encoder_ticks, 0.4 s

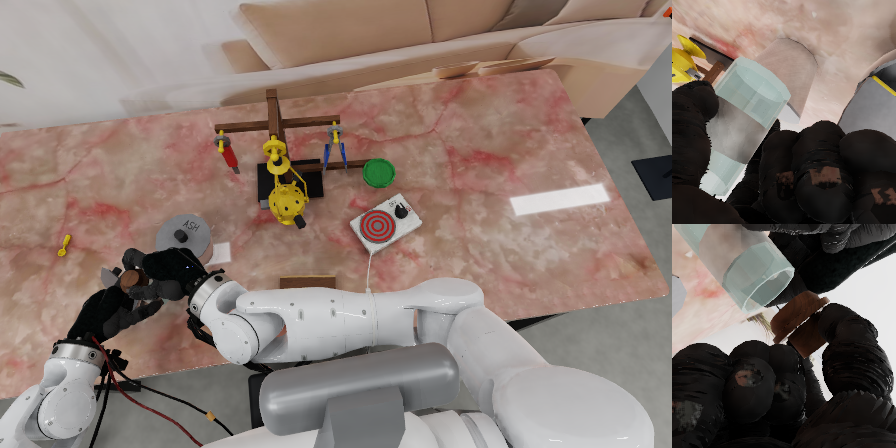R joints -54 -86 5 -92 -7 31 -27, 335 295 232, -10 98 -15, -100 -10 0, 25, tips 13 -126 199, 8 -167 198, 8 -122 130, 21 -121 123, 31 -118 111. L joints 142 -36 -102 -113 14 -7 15, 335 302 133, 33 -84 -44, 90 42 -13, 45, tips -15 112 192, -14 174 194, -1 122 125, 9 123 120, 18 125 100. Camera 78 -32 914, 40 -7 -91, -17 -99 0
1434,1071,2106,1005,1971,2397,1736,25,13,-126,199,8,-167,198,8,-122,130,21,-121,123,31,-118,111,3668,1635,891,758,2204,1969,2219,45,-15,112,192,-14,174,194,-1,122,125,9,123,120,18,125,100

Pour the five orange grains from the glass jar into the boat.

1464,1093,2096,1057,1982,2276,1774,0,13,-126,199,8,-167,198,8,-122,130,21,-121,123,31,-118,111,3667,1635,891,758,2204,1968,2219,0,-16,113,192,-14,174,194,-1,122,125,9,123,120,18,125,100
